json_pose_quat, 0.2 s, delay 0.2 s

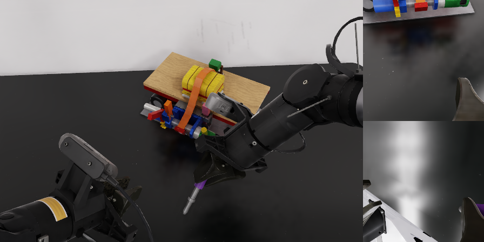R 260 -7 106, -13 64 -76, 9 -75 -65, 15. L 225 113 136, 59 -51 -63, -64 -77 2, 22. Camera 14 19 567, 62 2 -78, -1 -100 -3
{"right": {"position": [0.260, -0.007, 0.106], "rotation": [0.347, -0.935, -0.065, 0.045], "gripper": 0.015}, "left": {"position": [0.225, 0.113, 0.136], "rotation": [0.154, 0.849, -0.304, 0.403], "gripper": 0.022}}

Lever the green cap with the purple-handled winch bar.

{"right": {"position": [0.276, -0.011, 0.128], "rotation": [0.297, -0.935, -0.196, -0.014], "gripper": 0.000}, "left": {"position": [0.226, 0.143, 0.186], "rotation": [0.243, 0.855, -0.286, 0.359]}}
